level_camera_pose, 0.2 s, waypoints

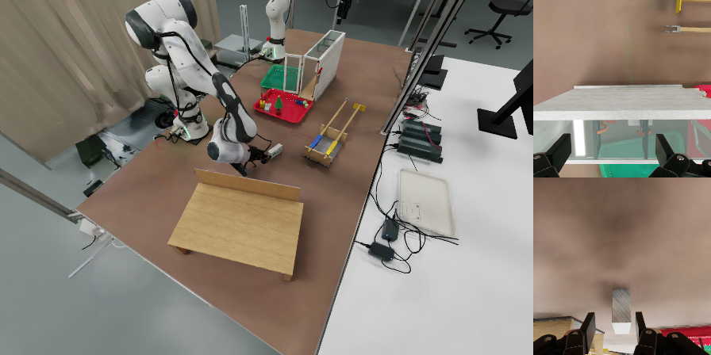R -21 809 731, 55 65 52, -69 1 72, 46. L 415 462 1426, 0 100 1, -52 1 -85, 87. Camera 864, -2 81 59, 100 2 0
R495702433555565552431501572046 L604615606500600501448501415087

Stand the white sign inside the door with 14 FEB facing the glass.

R493703433556564552432500573046 L604616606500600501448501415088
